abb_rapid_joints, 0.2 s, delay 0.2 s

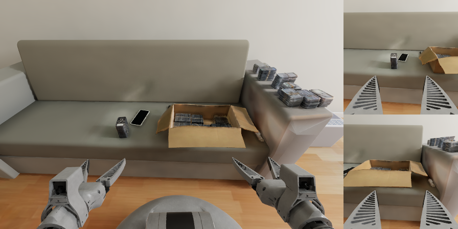R joints -126 7 8 -162 2 -18 8, 337 -269 179, 92 -2 -38, -2 -100 2, 119. L joints 128 -4 -7 -163 -4 17 -5, 333 261 188, 93 1 -38, 2 -100 0, 119. Base. Camera 43 24 629, 79 0 -61, -1 -100 -1
T_ROB_R: MoveAbsJ [-126.1,6.7,8.1,-162.0,2.1,-17.9,8.3], vmax, fine, tool0;
T_ROB_R: g_MoveTo 118.8;
T_ROB_L: MoveAbsJ [128.4,-4.2,-7.3,-163.2,-4.3,16.9,-5.4], vmax, fine, tool0;
T_ROB_L: g_MoveTo 118.7;
Set_base [0.0,0.0,0.0];

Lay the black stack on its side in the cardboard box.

T_ROB_R: g_MoveTo 118.5;
Set_base [15.6,-12.4,0.4];
